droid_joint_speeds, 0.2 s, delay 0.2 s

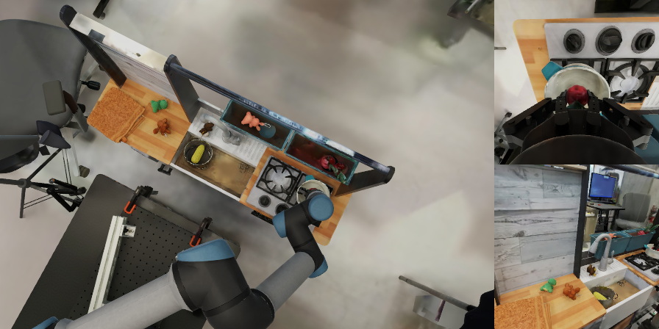R joints -215 1 52 -151 -84 -215, 752 -324 246, 19 0 -98, -1 100 0, 37. Camera 595 -127 1615, 10 6 -99, 48 -88 0

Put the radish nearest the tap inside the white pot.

[0.00, 0.00, 0.00, 0.00, 0.00, 0.00, 0.35]
